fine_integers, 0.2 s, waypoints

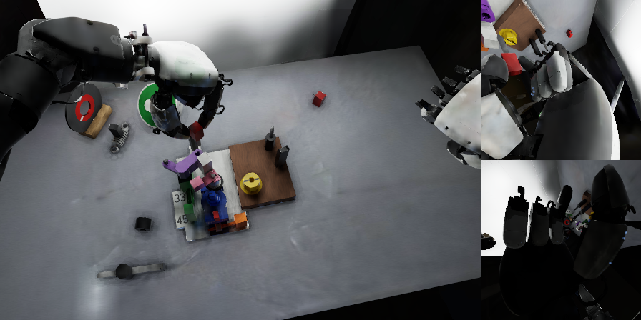R 421 -340 219, 19 19 -96, -82 -51 -26, 34, tips 43 103 69, 46 44 74, 27 74 4, 40 74 -9, 51 73 -27. L 507 52 185, -69 -27 -67, 46 -88 -12, 17, tips 36 -94 68, 35 -50 69, 12 -75 5, 24 -77 -10, 38 -77 -26. Camera 224 18 640, 42 -7 -90, -16 -99 0
42123,-33959,21897,-25178,13913,-1011,3383,4286,10349,6927,4563,4428,7422,2680,7430,450,4018,7426,-897,5138,7291,-2701,50669,5242,18497,26938,7407,-12434,1678,3580,-9404,6791,3475,-5005,6904,1229,-7464,490,2423,-7652,-965,3806,-7749,-2585

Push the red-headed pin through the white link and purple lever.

42122,-33956,21900,-25178,13908,-1010,3996,4285,10330,6926,4563,4450,7416,2680,7431,449,4018,7425,-897,5136,7291,-2703,50755,5550,17506,26805,7374,-12646,0,3579,-9422,6797,3475,-5004,6905,1230,-7464,490,2423,-7652,-965,3802,-7747,-2588
